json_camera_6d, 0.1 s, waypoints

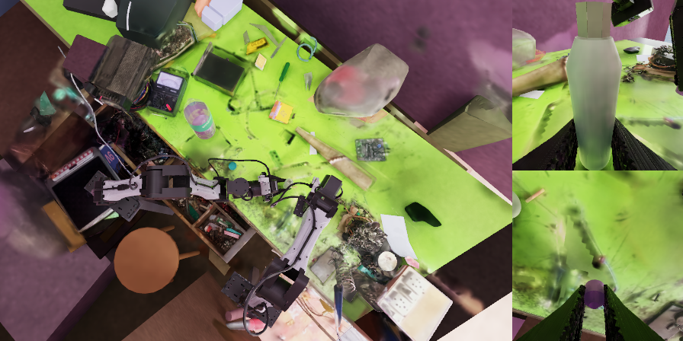R 175 140 1136, -1 19 98, 94 34 -5, 19. L 109 51 1174, 99 -11 12, 13 98 -18, 29. Camera 1506, 0 -18 -98
{"right": {"position": [0.175, 0.140, 1.136], "rotation": [0.341, -0.922, 0.183, 0.940, 0.338, -0.051], "gripper": 0.019}, "left": {"position": [0.109, 0.051, 1.174], "rotation": [0.095, -0.188, -0.978, 0.127, 0.976, -0.176], "gripper": 0.029}}

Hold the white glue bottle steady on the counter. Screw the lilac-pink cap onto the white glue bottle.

{"right": {"position": [0.161, 0.119, 1.105], "rotation": [0.030, -0.982, 0.189, 1.000, 0.028, -0.012], "gripper": 0.000}, "left": {"position": [0.107, 0.051, 1.182], "rotation": [0.104, -0.199, -0.975, 0.168, 0.969, -0.180], "gripper": 0.000}}
